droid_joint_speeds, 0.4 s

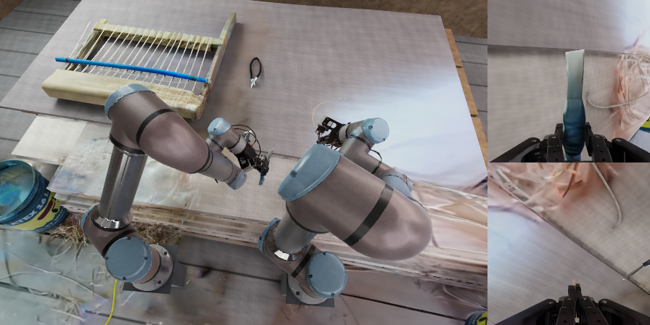R joints 55 -87 132 -148 -63 -62, 517 -328 222, 44 26 -86, -51 86 0, 3. L joints 51 -52 119 -178 -125 -208, 435 -106 82, -16 -62 -77, -24 -73 64, 31. Camera -82 -45 1107, 47 2 -88, 7 -100 1

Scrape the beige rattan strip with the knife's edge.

[0.01, 0.40, -0.54, 0.71, -0.14, -1.37, 1.00, -0.19, 0.07, -0.14, -0.06, 0.07, -0.25, 1.00]
